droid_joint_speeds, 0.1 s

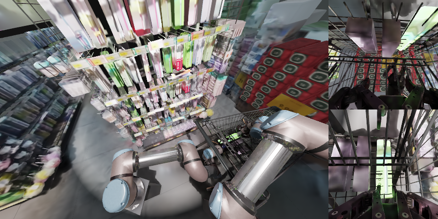R joints 57 -26 83 -143 -79 25, 662 -510 557, 4 20 -98, 84 52 14, 31. L joints 26 15 42 -231 -83 0, 537 -440 613, 54 -84 -9, 84 54 0, 88. Camera 106 19 1564, 59 25 -77, 24 -96 -13

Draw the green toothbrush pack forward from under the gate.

[0.01, 0.04, -0.02, -0.02, 0.00, 0.01, 0.64, 0.00, -0.01, 0.01, 0.00, 0.00, 0.00, 0.00]
